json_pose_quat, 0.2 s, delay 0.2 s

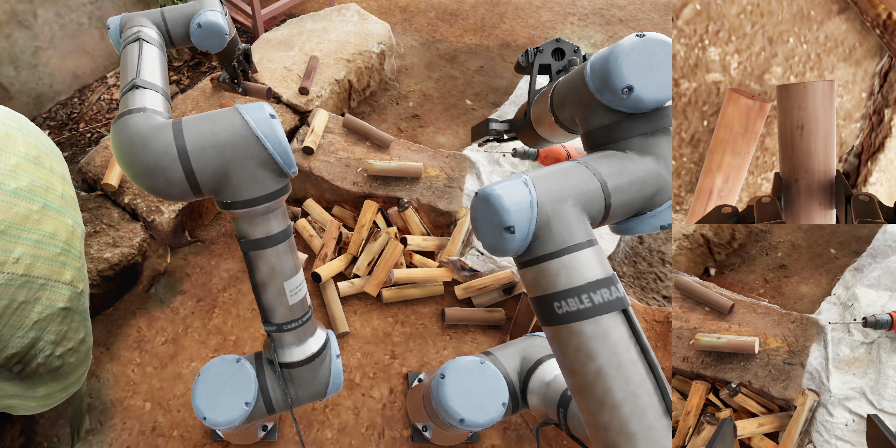R 377 -273 440, 50 -1 -87, 0 -100 1, 88. L 773 269 213, 7 -16 -98, 92 -38 13, 36. Camera -96 20 964, 50 0 -86, 0 -100 0
{"right": {"position": [0.377, -0.273, 0.440], "rotation": [0.004, 0.967, 0.000, 0.256], "gripper": 0.088}, "left": {"position": [0.773, 0.269, 0.213], "rotation": [0.086, 0.831, 0.549, -0.015], "gripper": 0.036}}

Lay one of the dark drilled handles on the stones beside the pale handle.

{"left": {"position": [0.693, 0.314, 0.224], "rotation": [0.257, 0.887, 0.379, 0.053], "gripper": 0.000}}
